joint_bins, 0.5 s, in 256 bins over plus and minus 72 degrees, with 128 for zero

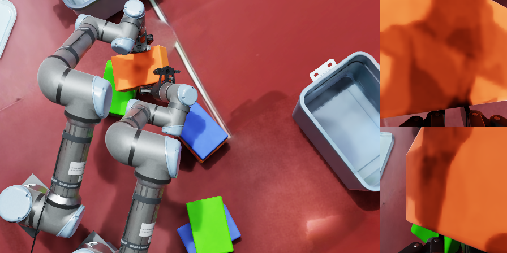R joints -63 -159 -85 -19 129 -17, 602 197 186, -20 61 -77, 66 -50 -56, 24. L joints -65 -155 -70 -57 90 152, 701 327 204, -17 -8 -98, -78 61 9, 24. Camera 329 -302 2411, 13 11 -99, 67 -74 0

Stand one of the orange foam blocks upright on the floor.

128 122 141 133 95 105 69 133 116 128 165 91 118 70
